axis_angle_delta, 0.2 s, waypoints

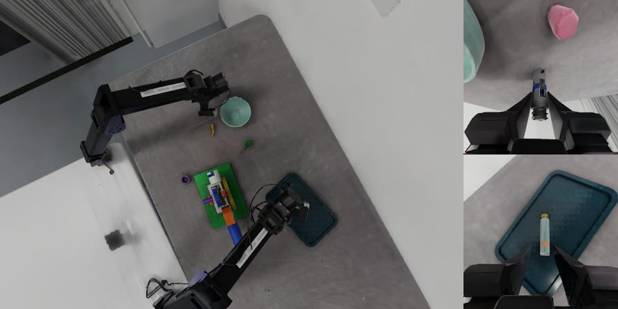R 569 -203 32, 49 -20 -85, -63 -75 -19, 42. L 498 354 59, 22 45 -87, -90 44 1, 26. Camera 413 -17 936, 5 10 -99, 88 -47 0

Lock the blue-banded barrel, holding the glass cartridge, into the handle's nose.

right position: 0.1 -0.2 -0.5; rotation: -0.92 0.03 -0.40 0.6; gripper: 3.7
left position: 0.1 -0.1 -0.2; rotation: -0.97 -0.26 -0.05 0.5; gripper: 0.0
